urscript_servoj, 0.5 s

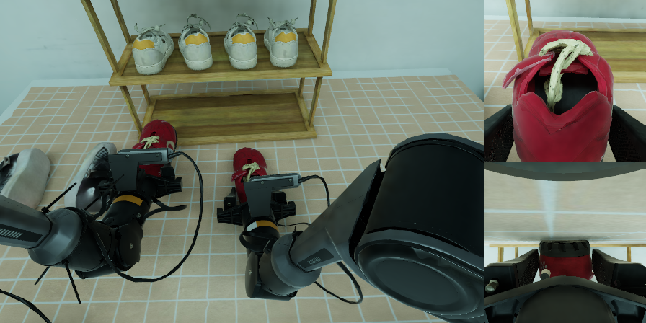R joints 58 123 -46 60 -58 -16, 355 -38 26, 92 9 -39, -9 100 0, 66. L joints -38 106 -31 -46 -58 13, 386 165 79, 95 4 -31, 3 -100 -1, 65. Camera 6 -25 496, 68 1 -73, -1 -100 -2
servoj([1.0133, 2.1425, -0.8021, 1.0472, -1.0178, -0.2711]) # right
rq_move(87) # right
servoj([-0.6649, 1.8456, -0.5360, -0.7997, -1.0152, 0.2261]) # left
rq_move(88) # left

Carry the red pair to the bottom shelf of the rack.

servoj([1.0043, 1.9665, -0.8173, 1.1528, -0.9273, -0.4883]) # right
rq_move(190) # right
servoj([-0.5858, 1.8979, -0.6288, -0.7281, -1.0062, 0.2381]) # left
rq_move(192) # left
